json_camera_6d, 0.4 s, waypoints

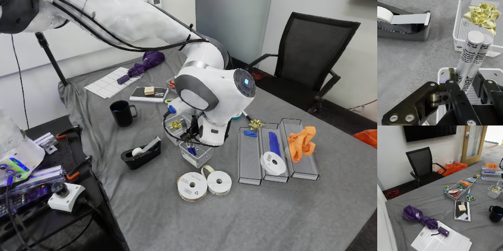R -3 42 720, -37 39 84, 70 -48 53, 26. Camera 624, -5 -74 -68
{"arm": {"position": [-0.003, 0.042, 0.720], "rotation": [-0.614, -0.784, 0.093, 0.697, -0.483, 0.530], "gripper": 0.026}}

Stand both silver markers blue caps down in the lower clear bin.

{"arm": {"position": [0.010, 0.047, 0.736], "rotation": [-0.617, -0.783, 0.081, 0.707, -0.506, 0.495], "gripper": 0.000}}
